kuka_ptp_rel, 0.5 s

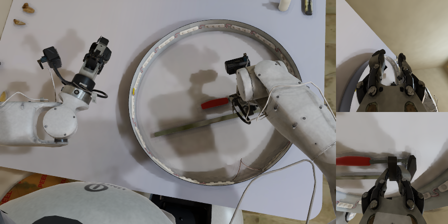R joints -29 -41 16 -91 -20 22 73, 417 -238 22, 8 6 -100, 35 -94 -3, 20. L joints -1 -35 34 -124 -56 -2 66, 483 174 250, 98 -18 -13, 2 -49 87, 32. Camera 174 -185 845, 22 23 -95, 15 -97 -20

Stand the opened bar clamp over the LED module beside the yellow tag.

R: PTP_REL {A1 4.89, A2 1.45, A3 2.19, A4 -4.11, A5 1.56, A6 3.26, A7 7.27}
R: GRIP(0.0)
L: GRIP(31.6)
